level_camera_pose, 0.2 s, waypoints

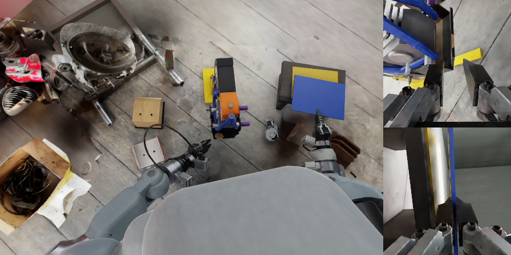R 513 1036 325, -1 5 100, 2 -100 5, 4. L 70 1043 196, 64 52 56, 4 71 -70, 22. Camera 1203, 0 97 24, 100 0 0
R628759331499505600502400505004 L517761299564552556504571430022

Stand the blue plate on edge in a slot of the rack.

R633750322501519598510402519000 L517761299564552556504571430023
